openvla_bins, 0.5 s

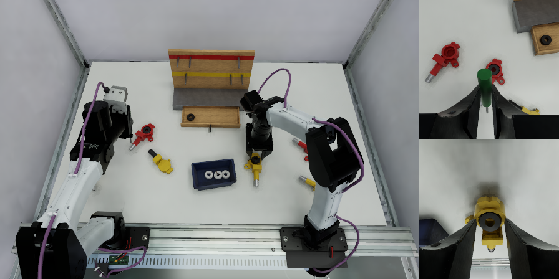R 163 55 1005, 0 44 90, 100 5 -3, 37. L -260 -61 913, 13 -53 84, 99 14 -7, 15. Camera 938, 0 -50 -87

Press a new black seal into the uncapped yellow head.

127 131 128 128 128 128 104 128 128 128 128 128 128 0
